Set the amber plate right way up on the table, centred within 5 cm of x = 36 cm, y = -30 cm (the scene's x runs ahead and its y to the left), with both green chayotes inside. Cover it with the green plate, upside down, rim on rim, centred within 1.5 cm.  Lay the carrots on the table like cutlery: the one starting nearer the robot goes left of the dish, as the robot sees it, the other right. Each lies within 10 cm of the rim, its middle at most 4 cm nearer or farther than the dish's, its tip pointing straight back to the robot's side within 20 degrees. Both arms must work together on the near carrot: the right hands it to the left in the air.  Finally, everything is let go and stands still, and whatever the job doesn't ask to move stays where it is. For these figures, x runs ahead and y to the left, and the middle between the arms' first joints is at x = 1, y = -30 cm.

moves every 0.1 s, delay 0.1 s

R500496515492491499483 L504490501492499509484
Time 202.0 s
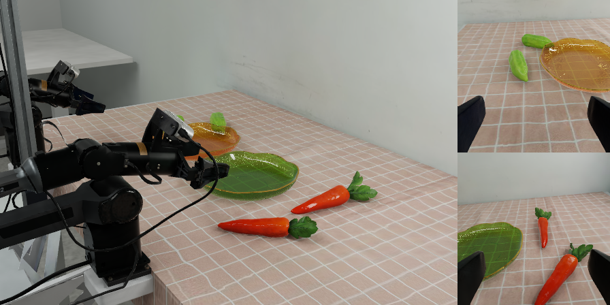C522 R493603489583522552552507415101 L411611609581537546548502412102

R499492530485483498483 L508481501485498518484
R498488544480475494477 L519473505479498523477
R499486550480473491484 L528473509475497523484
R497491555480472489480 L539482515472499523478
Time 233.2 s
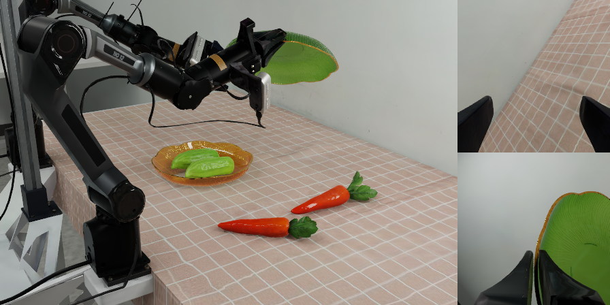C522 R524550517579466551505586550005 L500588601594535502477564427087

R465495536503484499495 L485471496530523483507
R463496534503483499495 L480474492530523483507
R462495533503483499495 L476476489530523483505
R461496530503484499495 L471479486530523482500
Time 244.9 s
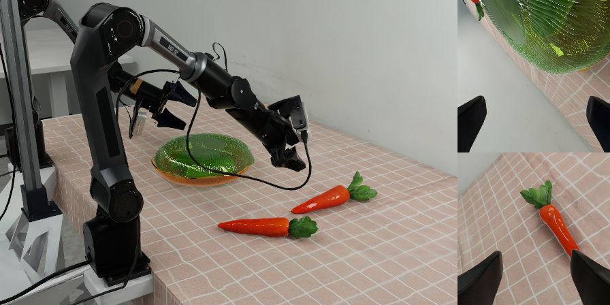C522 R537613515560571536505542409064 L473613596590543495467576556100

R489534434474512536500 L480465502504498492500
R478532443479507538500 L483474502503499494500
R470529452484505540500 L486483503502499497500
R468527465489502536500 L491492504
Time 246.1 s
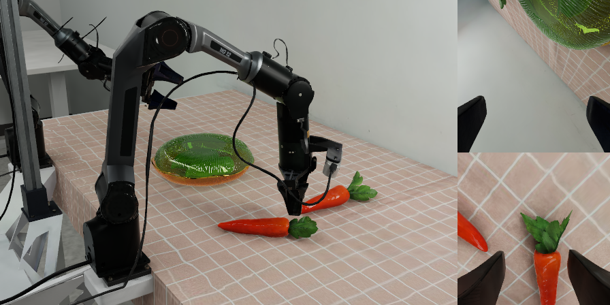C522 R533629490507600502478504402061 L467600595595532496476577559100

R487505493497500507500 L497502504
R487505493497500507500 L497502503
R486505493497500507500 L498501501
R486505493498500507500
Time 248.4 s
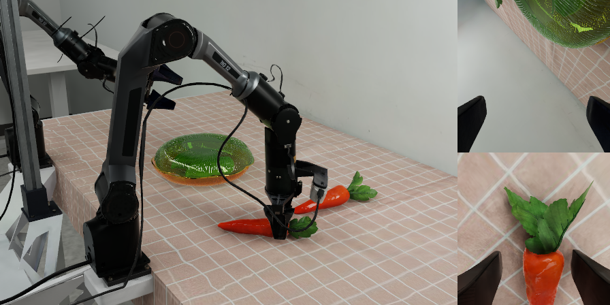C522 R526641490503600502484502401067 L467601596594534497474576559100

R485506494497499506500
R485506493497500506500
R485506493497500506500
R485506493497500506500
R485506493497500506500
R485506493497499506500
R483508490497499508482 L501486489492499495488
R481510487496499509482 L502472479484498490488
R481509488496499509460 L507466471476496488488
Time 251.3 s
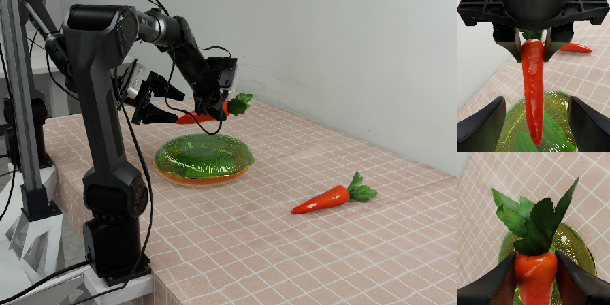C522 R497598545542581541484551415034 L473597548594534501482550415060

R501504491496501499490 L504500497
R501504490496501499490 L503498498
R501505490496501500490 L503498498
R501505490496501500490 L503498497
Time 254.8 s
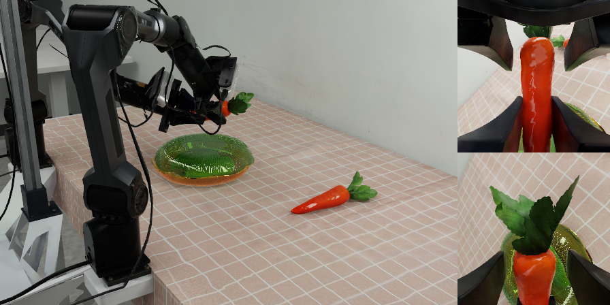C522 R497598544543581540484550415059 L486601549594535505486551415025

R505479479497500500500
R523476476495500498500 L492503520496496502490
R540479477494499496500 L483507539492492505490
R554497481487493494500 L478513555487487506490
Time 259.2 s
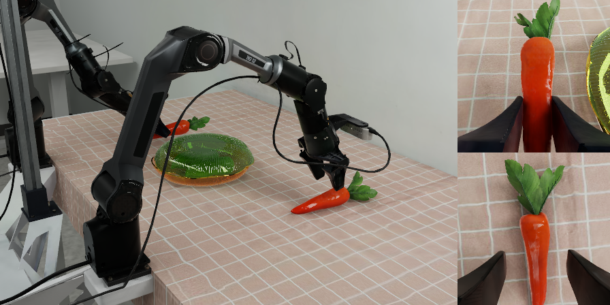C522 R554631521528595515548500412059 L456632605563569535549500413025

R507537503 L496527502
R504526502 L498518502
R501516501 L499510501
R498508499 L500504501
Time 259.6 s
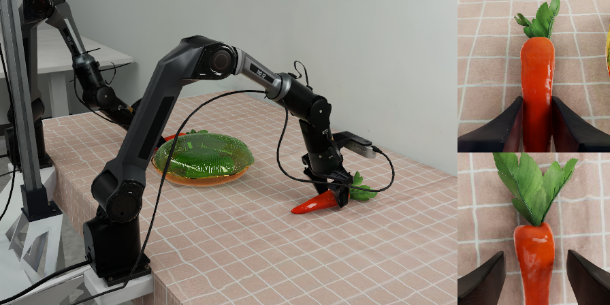C522 R557640522528595516550500413059 L455640606561570536550501414025

R498504499 L499502501
R497504499499499501460 L498501501501501500522
R497504498499499501460 L498500501501501500522
R497503498499500501460 L498500501501501500517
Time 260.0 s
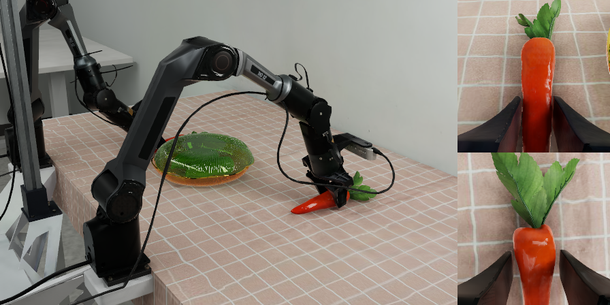C522 R557641522528594516550500413039 L455641605562570536550500413036

R497503498499500501466 L497500501
R497503498499500501467 L497500501
R496503499500500502467 L497500502
R497503499 L497500502
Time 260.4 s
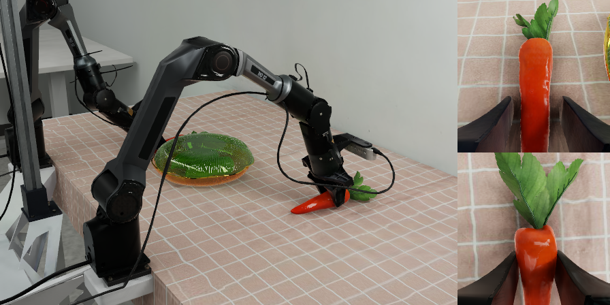C522 R557641522528594516550500414033 L455641605562570535549500413046

R492489501500500500490 L494489500
R487474503501500498490 L491478499
R467468511501499497490 L490468499502499501500
R449469518502497497490 L489465500502498501500
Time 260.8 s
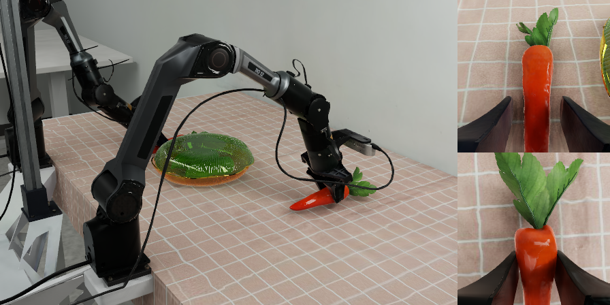C522 R556637522530594518550500414033 L454636606562569536550501413046

R435481520501496499490 L490467496
R431489519501496500490 L492467493499500500500
R430498514500496500490 L495475491
R429504510500495501490 L497482491498502500500
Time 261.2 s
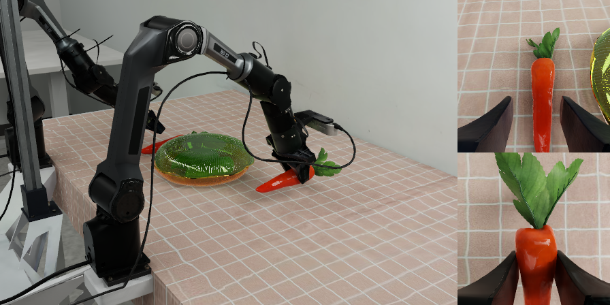C522 R535630529530593521554501416033 L451626605561569538551503414046

R438517504498495503490 L499490493498502499500
R446528500496496504490 L501493495
R467529498497498503490 L502495496
R484524498 L501496496
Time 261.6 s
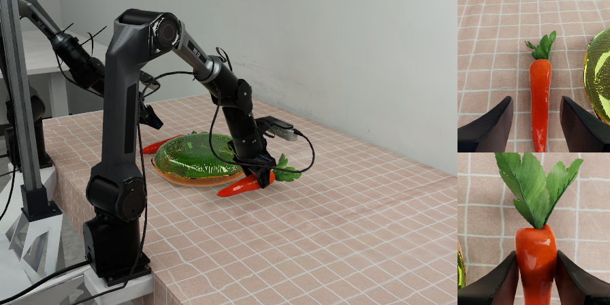C522 R516636531526595520559501419033 L450623604561570537550502414046

R495517499 L501496497
R497513499 L501496497
R496509498 L501496497
R496506498 L501496497
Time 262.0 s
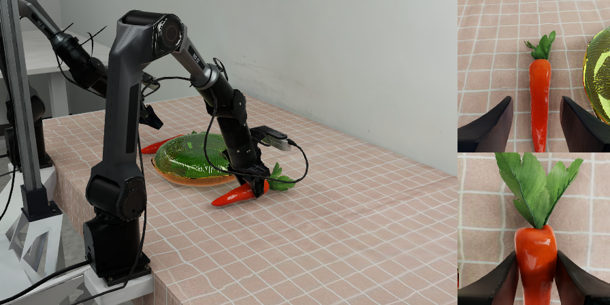C522 R514640531526595520559501419033 L451623604561570537550502414046

R496505497 L501496497
R496504497 L501496497
R496504497 L501496497
R495504497 L501496497
R495504497 L501496497
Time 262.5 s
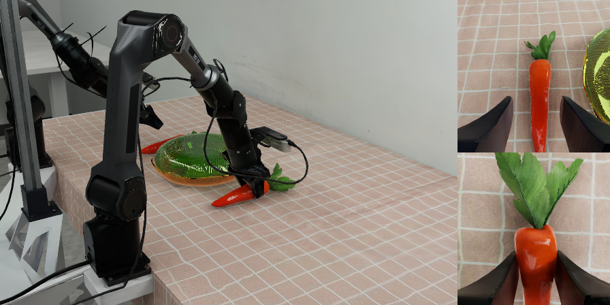C522 R514641531526594520559501419033 L451623604561570537550502414046

R495504497 L501497497
R496504497 L501498497
R496504497 L501498497
R497503498 L501497497
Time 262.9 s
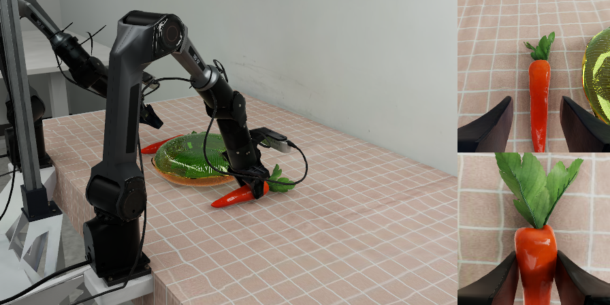C522 R514641531526595520559501419033 L451623604562570537550502413046

R497503499 L501498498
R497502499 L501498498
R498502499 L501498498
R498502499 L501498498
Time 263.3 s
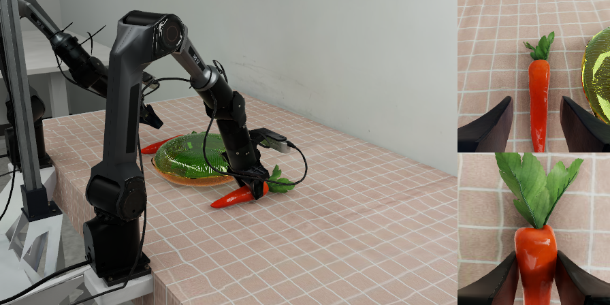C522 R514641530526595520559501419033 L451623604562570537550502413046

R498502498 L501498498
R498502499 L501498498
R498502499 L501498498
R498502499 L501498498
R498502499 L501498498
R498502499 L501498498
R498502499 L501498498
R499501499 L501498498
L501498498
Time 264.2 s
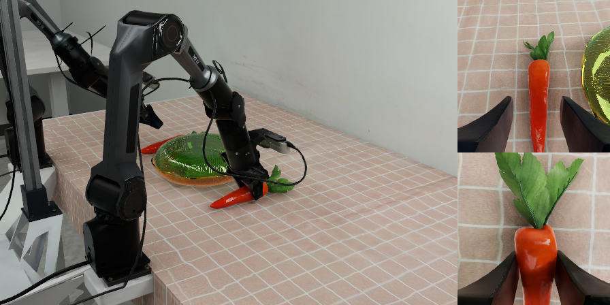C522 R513641530526595519559501419033 L451623604562570536550501413046

L501498499
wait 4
R499501499499500500517
R499501499499500500517
R500500499499500500514
hold
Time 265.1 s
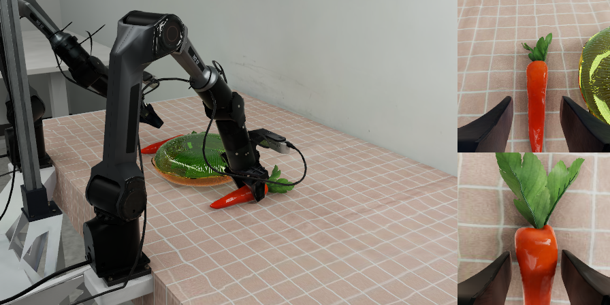C522 R513641530526595519559500419048 L451622603562569536549501413046

hold
hold
hold
R499489499
R498479498
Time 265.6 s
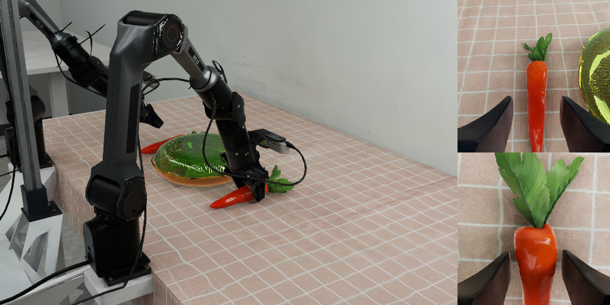C522 R513642530525595518559500419049 L451622603562569536549501413046

R498466499
R499458502
R498458502
R497462501
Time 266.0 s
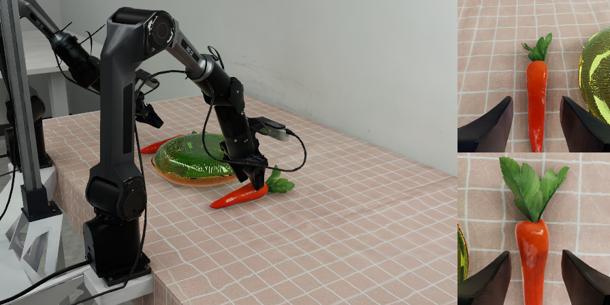C522 R512633529525595517558499419049 L451622603562569536549501413046

R497471500
R497479501
R498486502
R499491503
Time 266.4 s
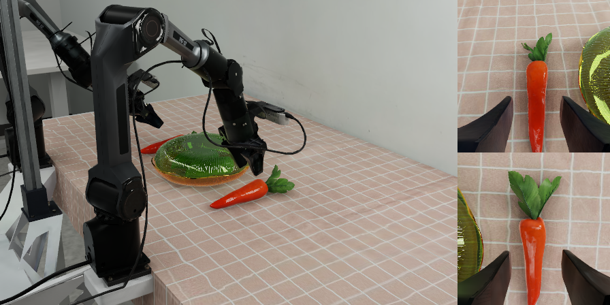C522 R512625528525595517558499419049 L451622603562569536549501413046

R500493503
R500493504
R500493504
R500493504
R501493504
R501493504
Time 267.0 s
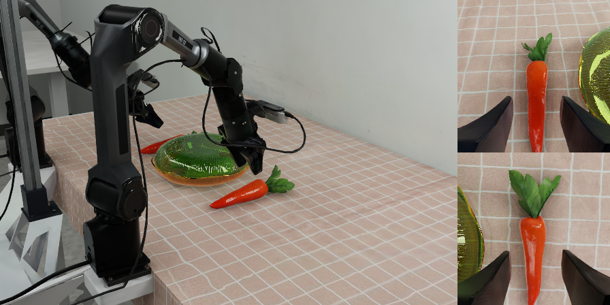C522 R511624528525595517558499419049 L451622603562569536549501413046

R501495503
R500496502
R500496502
R500496502
R500496502
R500496502
R500497502
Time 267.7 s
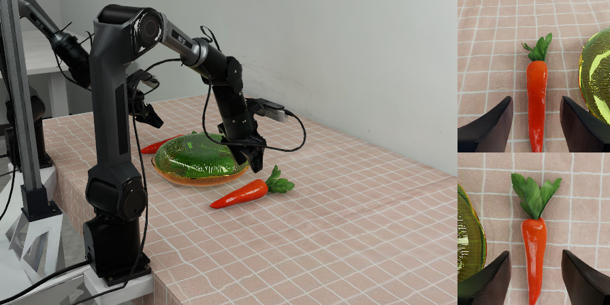C522 R511624529525595518558499419049 L451622603562569536549501413046

R500497501
R500497501
R501498501
hold
hold
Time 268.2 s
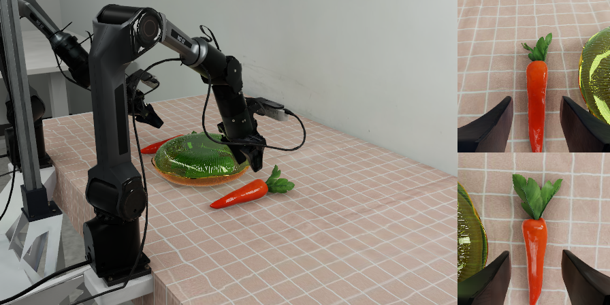C522 R511623529525595518559500419049 L451622603562569536549501413046

hold
hold
hold
hold
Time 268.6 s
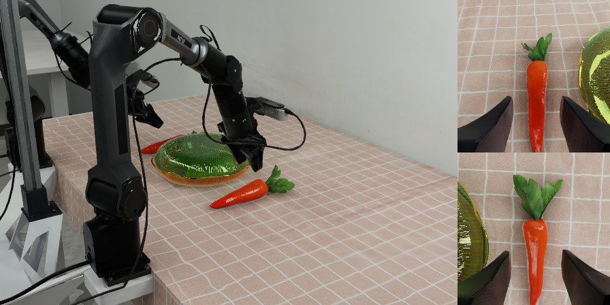C522 R511623529525595518559500419049 L451622603562569536549501413046

hold
hold
hold
hold
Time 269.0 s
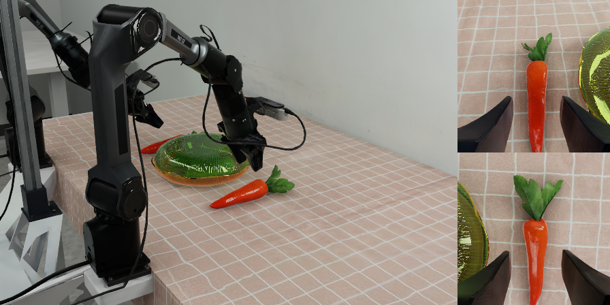C522 R511623529525595518559500419049 L451622603562569536549501413046

hold
hold
hold
hold
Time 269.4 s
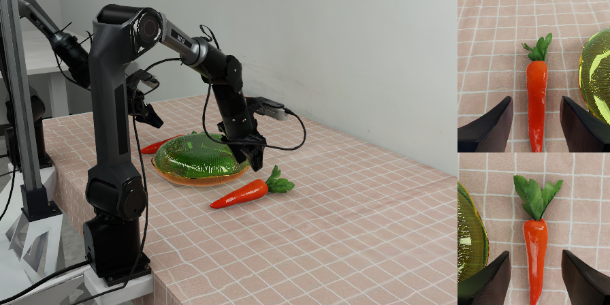C522 R511623529525595518559500419049 L451622603562569536549501413046

done
